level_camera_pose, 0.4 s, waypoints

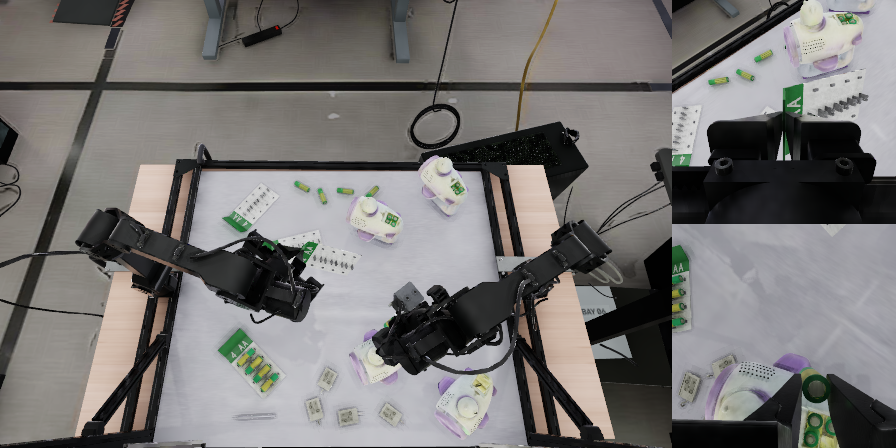R 123 813 160, -41 88 24, 76 19 62, 13. L -74 801 306, 41 63 67, 78 14 -61, 1. Camera 1031, 0 91 42, 100 -1 0
R531703290459588524576519562013 L482700326541563567578514439001

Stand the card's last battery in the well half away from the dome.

R541710280470593521559501581000 L471723323545585527583471453000
